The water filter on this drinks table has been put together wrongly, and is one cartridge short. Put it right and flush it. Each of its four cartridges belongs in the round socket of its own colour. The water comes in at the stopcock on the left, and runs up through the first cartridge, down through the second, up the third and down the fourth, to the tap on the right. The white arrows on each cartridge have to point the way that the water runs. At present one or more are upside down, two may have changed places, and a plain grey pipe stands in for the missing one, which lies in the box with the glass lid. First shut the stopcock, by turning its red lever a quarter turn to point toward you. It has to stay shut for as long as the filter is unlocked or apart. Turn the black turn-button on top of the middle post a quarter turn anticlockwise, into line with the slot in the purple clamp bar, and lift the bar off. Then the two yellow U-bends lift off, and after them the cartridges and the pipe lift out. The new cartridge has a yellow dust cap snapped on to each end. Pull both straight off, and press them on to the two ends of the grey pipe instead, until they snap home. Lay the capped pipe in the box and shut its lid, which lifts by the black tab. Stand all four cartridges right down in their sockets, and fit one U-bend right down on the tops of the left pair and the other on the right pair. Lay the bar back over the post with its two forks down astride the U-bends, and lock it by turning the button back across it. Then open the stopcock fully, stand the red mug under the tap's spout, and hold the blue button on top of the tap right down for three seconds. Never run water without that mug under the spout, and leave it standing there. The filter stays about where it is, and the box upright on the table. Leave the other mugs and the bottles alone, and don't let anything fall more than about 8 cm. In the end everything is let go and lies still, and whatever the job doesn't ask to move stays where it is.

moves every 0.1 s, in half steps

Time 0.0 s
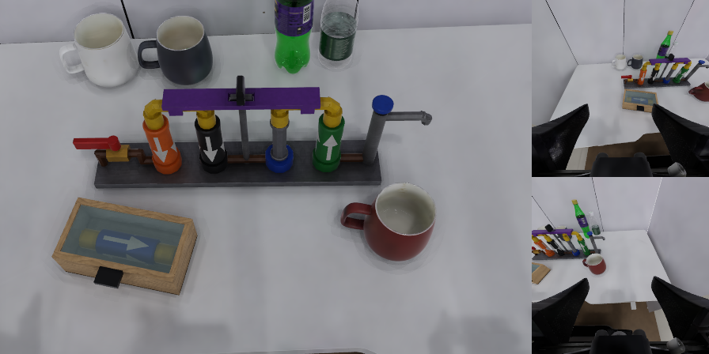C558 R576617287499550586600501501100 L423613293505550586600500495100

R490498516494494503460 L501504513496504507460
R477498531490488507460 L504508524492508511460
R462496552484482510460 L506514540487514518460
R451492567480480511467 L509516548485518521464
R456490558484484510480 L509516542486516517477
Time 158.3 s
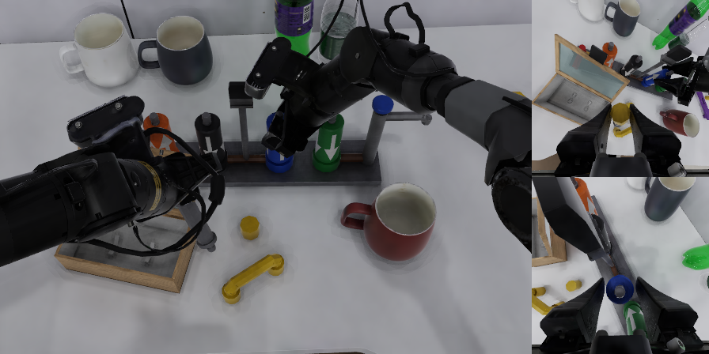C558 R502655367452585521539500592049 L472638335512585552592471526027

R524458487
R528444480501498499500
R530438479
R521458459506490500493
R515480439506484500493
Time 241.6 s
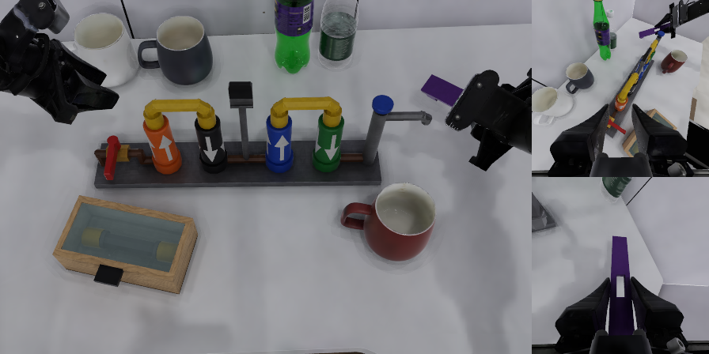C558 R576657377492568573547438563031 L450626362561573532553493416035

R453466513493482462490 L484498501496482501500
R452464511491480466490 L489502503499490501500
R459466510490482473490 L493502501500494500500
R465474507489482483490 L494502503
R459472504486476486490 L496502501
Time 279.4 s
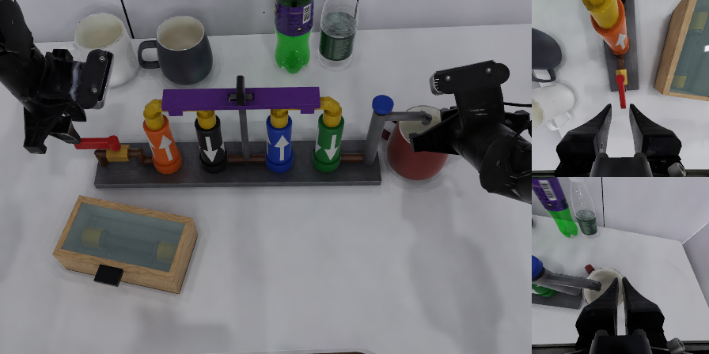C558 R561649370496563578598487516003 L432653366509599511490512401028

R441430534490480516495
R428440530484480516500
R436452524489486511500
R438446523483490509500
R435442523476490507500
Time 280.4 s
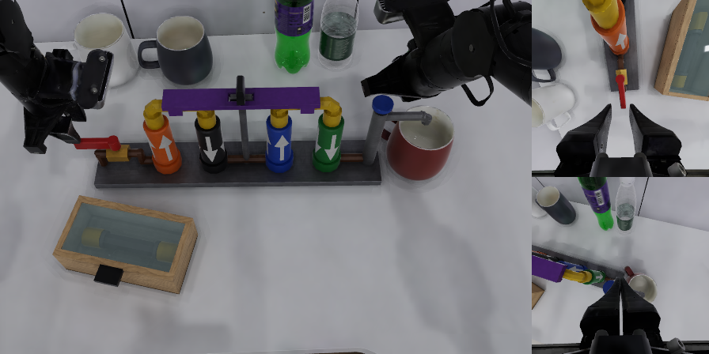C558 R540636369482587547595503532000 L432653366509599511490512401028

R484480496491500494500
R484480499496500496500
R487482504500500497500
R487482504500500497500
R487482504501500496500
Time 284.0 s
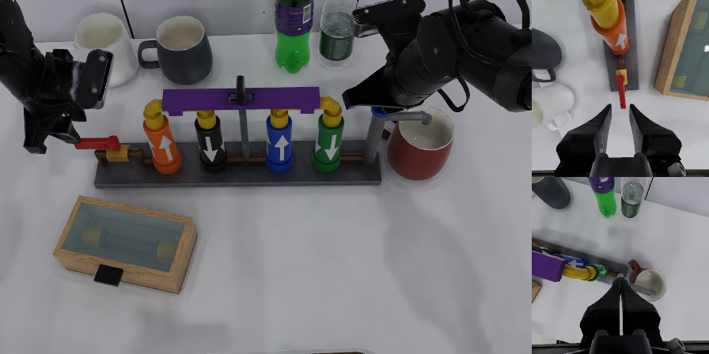C558 R537641367487591539595500532000 L432653366509599511490512401028

R517582455470500490500
R515580456472502492500
R515580456472502492500
R517580458472500492500
R517580458473500490500
R517580458473500490500
R515578456472502492500
R517578458472500492500
R517578458472500492500
R517578458473500490500
R515580456472500492500
R515578456472502492500
R517578458472502492500
R514578458472500492500
R515578459473500490500
R515580456473500490500
R517580458472502492500
R517578458472500492500
R517578458473500490500
R515580456473500490500
R514578458472502492500
R517578458472500492500
R517578458472500492500
R517580458473500490500
R515580456472500492500
R515580456472502492500
R517578458472502492500
R514578458472500492500
R517578458473500490500
R517580458473500490500
R517580458472502492500
R517578458472500492500
R517578458472500492500
R515580456473500490500
R514580458472500492500
R514578458472502492500
R517578458472500492500
R517580458472502492500
R513540467480500494500
R508502477487500496500
R507470484493500499530
R504438493497500500530
R501422493501500501520
R500412494
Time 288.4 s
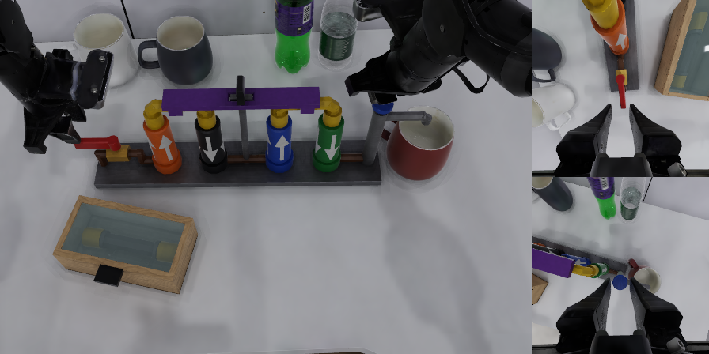C558 R537633367488592537595500532030 L432653366509599511490512401028

R503414486
R506422475
R507434467
R507442467
R506460475
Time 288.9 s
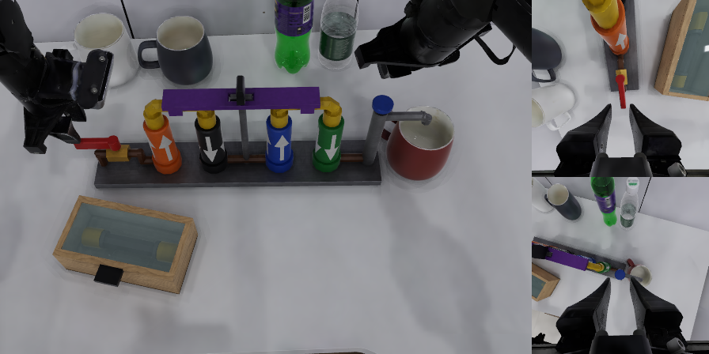C558 R538620364487591539595500531030 L432653366509599511490512401028

R503476483
R500486489
R500490492
R500490492
R500490492
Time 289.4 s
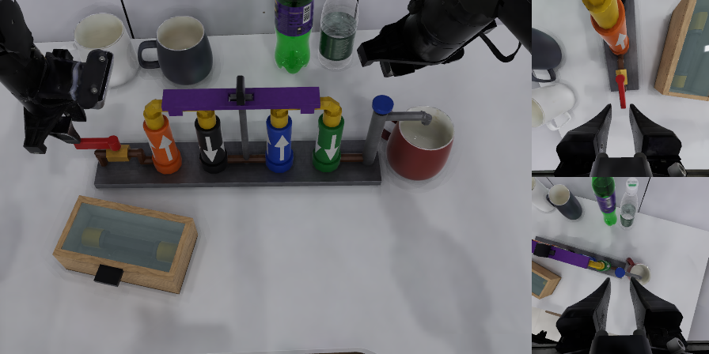C558 R538619364488592538595500531030 L432653366509599511490512401028

R501492493
R500492494
R500496497
hold
hold
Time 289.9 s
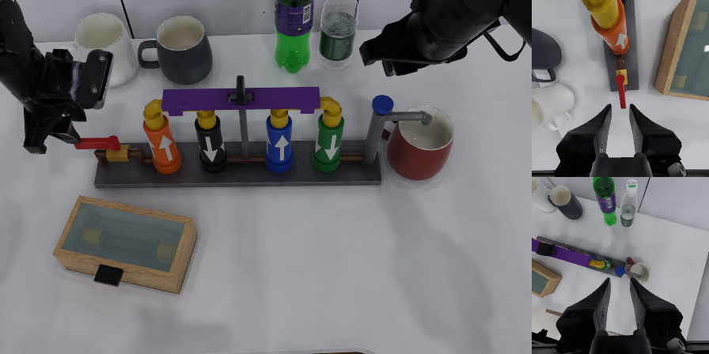C558 R538617363487592538595500532030 L432653366509599511490512401028

hold
hold
hold
hold
hold
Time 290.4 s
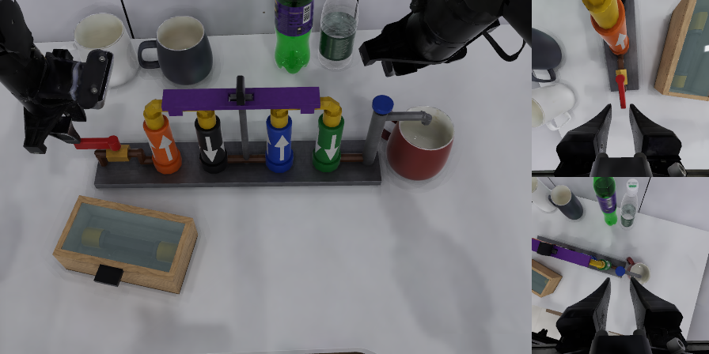C558 R538617363487592538595500532030 L432653366509599511490512401028

hold
hold
hold
hold
hold
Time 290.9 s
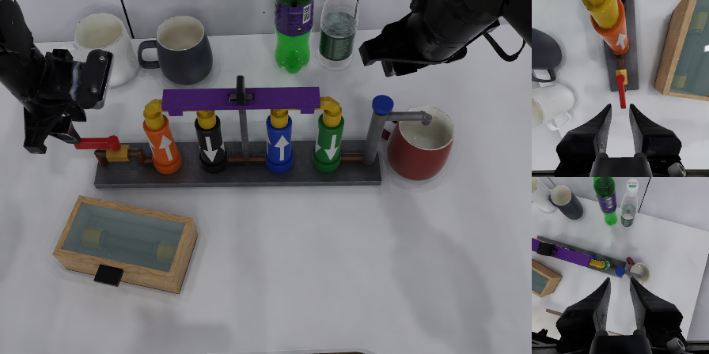C558 R538617363487592538595500532030 L432653366509599511490512401028

done
